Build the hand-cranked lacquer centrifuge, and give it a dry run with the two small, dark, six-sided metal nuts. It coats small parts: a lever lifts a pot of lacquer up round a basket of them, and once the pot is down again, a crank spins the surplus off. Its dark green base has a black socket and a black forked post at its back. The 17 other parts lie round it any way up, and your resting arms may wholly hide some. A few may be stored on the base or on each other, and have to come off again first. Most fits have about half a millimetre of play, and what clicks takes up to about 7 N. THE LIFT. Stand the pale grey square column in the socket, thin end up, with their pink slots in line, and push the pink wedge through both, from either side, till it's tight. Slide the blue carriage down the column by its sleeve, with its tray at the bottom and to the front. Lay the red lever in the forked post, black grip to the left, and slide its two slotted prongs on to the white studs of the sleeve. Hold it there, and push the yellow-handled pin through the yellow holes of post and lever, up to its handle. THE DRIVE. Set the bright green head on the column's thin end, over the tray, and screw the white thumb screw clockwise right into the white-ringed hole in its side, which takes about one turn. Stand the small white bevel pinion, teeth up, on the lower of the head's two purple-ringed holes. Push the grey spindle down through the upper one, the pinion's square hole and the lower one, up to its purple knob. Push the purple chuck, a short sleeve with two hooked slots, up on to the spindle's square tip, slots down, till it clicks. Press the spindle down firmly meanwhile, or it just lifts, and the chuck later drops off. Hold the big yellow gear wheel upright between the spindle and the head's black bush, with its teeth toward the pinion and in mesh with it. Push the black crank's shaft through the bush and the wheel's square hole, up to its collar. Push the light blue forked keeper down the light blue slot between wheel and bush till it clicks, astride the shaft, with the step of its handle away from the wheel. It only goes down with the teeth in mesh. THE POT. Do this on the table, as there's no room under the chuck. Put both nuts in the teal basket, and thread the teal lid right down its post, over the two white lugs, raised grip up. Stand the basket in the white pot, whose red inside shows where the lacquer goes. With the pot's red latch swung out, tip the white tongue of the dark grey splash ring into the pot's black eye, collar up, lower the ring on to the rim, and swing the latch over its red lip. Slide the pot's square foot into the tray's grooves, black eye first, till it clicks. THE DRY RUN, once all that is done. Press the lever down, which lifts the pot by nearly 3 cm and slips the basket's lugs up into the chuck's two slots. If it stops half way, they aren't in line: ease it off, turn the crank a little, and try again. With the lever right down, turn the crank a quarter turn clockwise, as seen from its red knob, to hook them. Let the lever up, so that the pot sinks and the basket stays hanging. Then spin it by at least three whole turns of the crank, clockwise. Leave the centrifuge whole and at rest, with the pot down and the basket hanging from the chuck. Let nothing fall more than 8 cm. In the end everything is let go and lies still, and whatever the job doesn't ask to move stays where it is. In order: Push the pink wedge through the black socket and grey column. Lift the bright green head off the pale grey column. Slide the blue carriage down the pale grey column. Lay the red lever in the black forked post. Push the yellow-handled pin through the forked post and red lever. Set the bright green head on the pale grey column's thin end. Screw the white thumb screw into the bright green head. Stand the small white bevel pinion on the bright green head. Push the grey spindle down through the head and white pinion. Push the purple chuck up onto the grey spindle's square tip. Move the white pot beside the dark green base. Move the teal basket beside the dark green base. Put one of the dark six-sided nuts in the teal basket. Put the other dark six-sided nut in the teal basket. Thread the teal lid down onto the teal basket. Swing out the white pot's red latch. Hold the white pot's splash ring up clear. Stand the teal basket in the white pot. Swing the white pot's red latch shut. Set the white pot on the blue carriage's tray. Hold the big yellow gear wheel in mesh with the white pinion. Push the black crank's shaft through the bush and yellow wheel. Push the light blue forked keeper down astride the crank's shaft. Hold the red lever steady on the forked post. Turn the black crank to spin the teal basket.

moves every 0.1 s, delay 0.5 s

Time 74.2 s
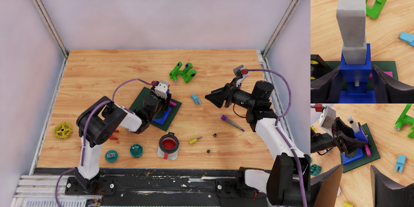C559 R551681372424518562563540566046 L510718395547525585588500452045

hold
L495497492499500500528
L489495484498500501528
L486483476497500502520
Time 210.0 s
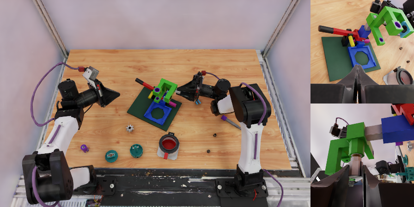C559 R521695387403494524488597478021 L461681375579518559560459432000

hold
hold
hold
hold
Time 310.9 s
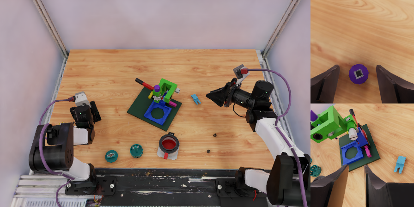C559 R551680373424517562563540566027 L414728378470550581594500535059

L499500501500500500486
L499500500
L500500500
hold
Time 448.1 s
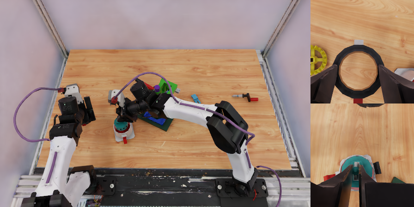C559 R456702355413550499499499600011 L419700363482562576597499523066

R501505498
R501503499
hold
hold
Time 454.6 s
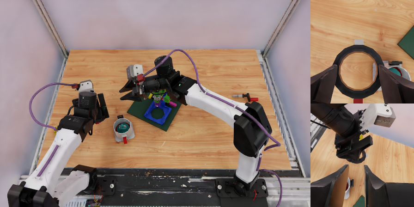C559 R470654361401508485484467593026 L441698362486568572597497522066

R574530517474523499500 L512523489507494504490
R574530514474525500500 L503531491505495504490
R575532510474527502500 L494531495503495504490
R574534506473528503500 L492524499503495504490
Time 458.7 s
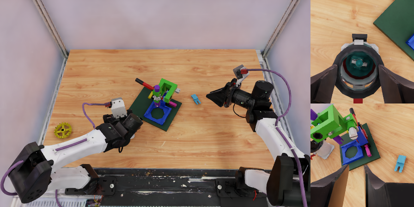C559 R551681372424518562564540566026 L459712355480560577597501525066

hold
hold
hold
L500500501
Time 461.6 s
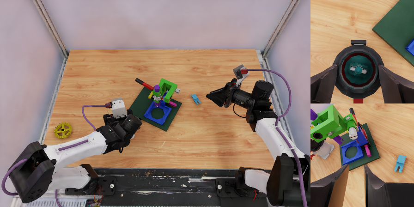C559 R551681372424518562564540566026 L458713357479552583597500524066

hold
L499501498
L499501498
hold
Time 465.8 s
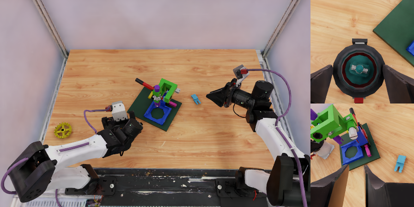C559 R551681372424518562564540566026 L459712357479550584597500525080

L501528443489496502500
L494524451494495502500
L491518459499495501500
L487517478501495501500
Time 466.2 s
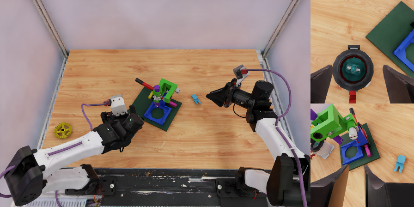C559 R551681372424518562564540566026 L463703354483551584597495523080

L484519494502495501500
L480518505501494503500
L481516508501495503500
L488509506501497502500
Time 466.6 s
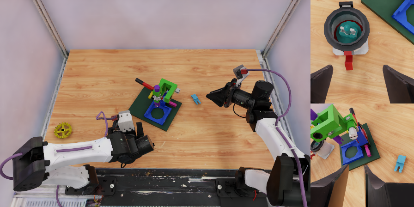C559 R551681372424518562564540566026 L468711337486559579598499519080

L490507503501499503500
L491505501501499503500
L490505501501499504500
L489505501500499504500
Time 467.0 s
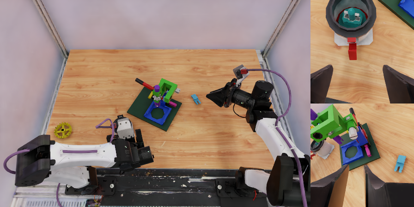C559 R551681372424518562564540566026 L466715336483559579598498522080

L488505500500499504500
L490504500500499504500
L493502500
L496500501
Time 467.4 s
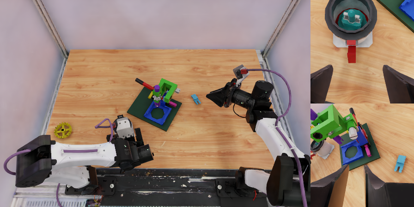C559 R551681372424518562564540566026 L466715336484559579597497522080

L497500500
hold
hold
hold
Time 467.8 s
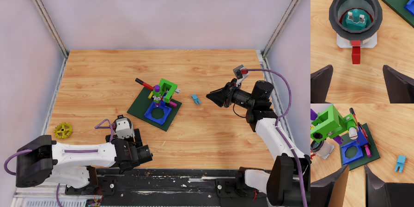C559 R551681372424518562564540566026 L464717336482558579597499523080

L499503502500500500460
L498507504500500500460
L499506504500500500461
L501506505501500499487
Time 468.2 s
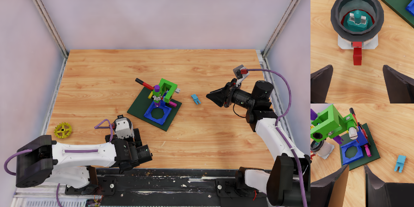C559 R551681372424518562564540566026 L464717337481558579597500523080

L504506505501501498492
L503507506
L503507506
L504507507501500499500
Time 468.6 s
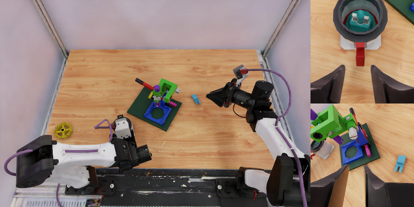C559 R551681372424518562564540566026 L462718337479558579597502524035

L505507506
L504506505
L504503503
L504501502
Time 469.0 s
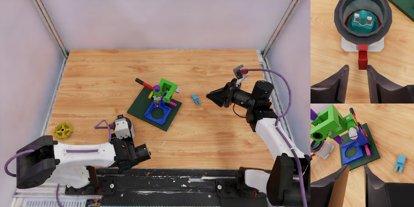C559 R551681372424518562564540566026 L461720338479557579597502524030

L504500502
L504500502
L503500501
L503500501
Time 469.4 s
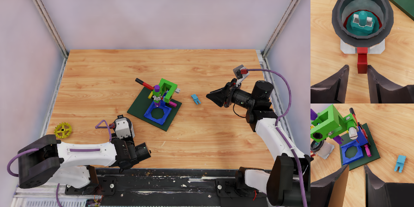C559 R551681372424518562564540566026 L461722339479557579597502524030

hold
hold
L500500500500500500470
L500500500500500500470
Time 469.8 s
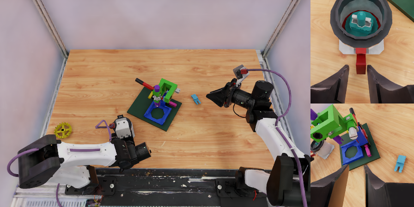C559 R551681372424518562564540566026 L462722340480557580597501524030

L500500500500500500481
L500500500500500500487
L500500500500500500487
L500500500500500500487
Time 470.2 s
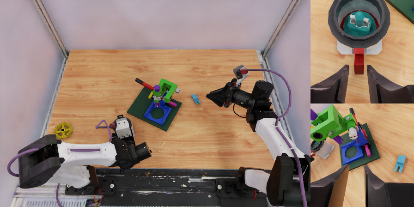C559 R551681372424518562564540566026 L462722340480557580597501524016

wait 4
L500499500492500498490
L500497500484500496490
L501496500477500494490
L505495497472503492490
L508496494470505492490
L509497492469506491490
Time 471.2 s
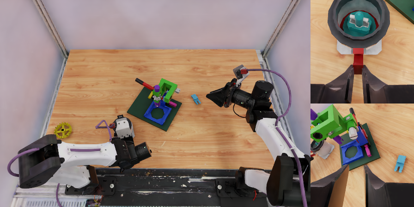C559 R551681372424518562564540566026 L462722340480557580597501524014

L509497491468507491490
L509498490467507491490
L509498490467507491490
L510498489468507490490
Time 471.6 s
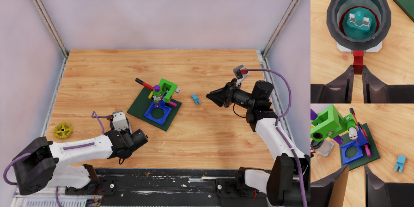C559 R551681372424518562564540566026 L460721343479572566595501530014

L510497489468507489490
L509497488468507488490
L509497488467506487490
L510497488467505487490
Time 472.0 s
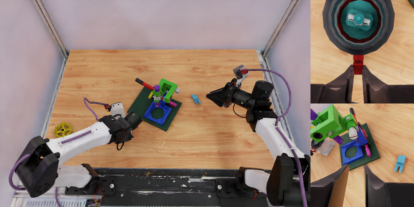C559 R551681372424518562564540566026 L460720344483588544595503530014

L510498487475505489490
L510499485483505492490
L510499485490504493490
L510500487493503494490
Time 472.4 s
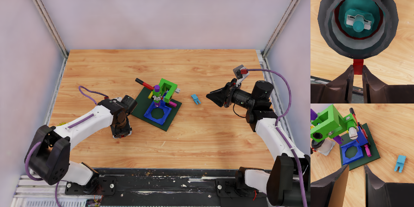C559 R551681372424518562564540566026 L460719345490598519596504528014

L510499487493502494490
L510500487493502494490
L509499488493501495490
L507499490495501496490
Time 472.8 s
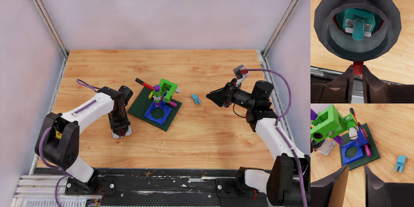C559 R551681372424518562564540566026 L459719345494600504596504526014

L505499493496501497490
L503499495
L503499496
L502499497
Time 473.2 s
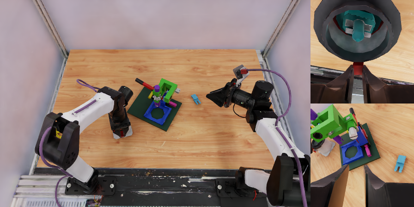C559 R551681372424518562564540566026 L461719344497600501597503525014

L501499499
hold
hold
hold
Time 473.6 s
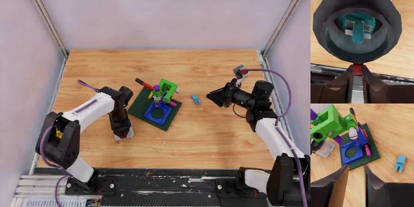C559 R551681372424518562564540566026 L462719342499600499597501524014

hold
hold
hold
hold
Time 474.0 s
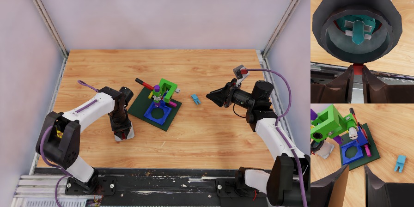C559 R551681372424518562564540566026 L462719341500600497597501524014

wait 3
L500500500500500500516
L500500499500500500516
L500500500500500500515
hold
L501500504
L501500504
L501500505
L501501505
L501501505
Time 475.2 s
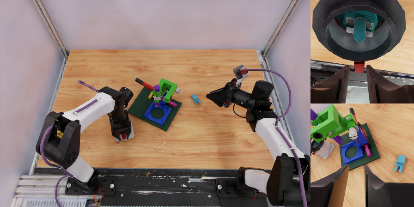C559 R551681372424518562564540566026 L462719340500600495597502524028

L501500505
L501500504
L500500503
L500500502
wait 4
L498489503500500501540
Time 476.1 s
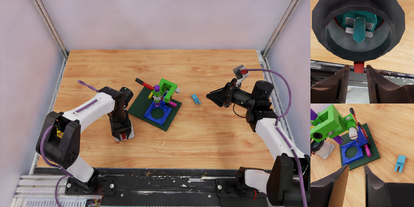C559 R551681372424518562564540566026 L462719341500600496597501524028

L497479507500500501540
L492471518505501504540
L485468523508502509521
L480477524520506516516
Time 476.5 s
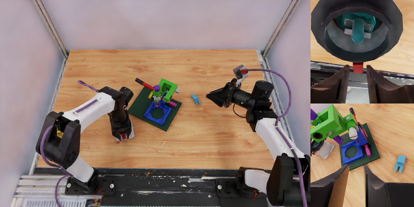C559 R551681372424518562564540566026 L462719341500600496597501524028

L479484525531509521506
L484484526543511523500
L490480531552510522500
L493476536558505517500
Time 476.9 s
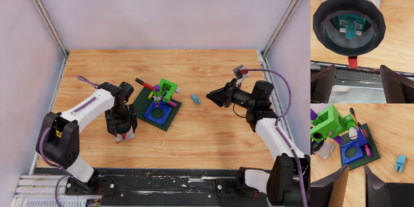C559 R551681372424518562564540566026 L463712347500600503598499522081

L495473538561500513500
L495471531559495507500
L497468524558491502500
L495470516551489496500
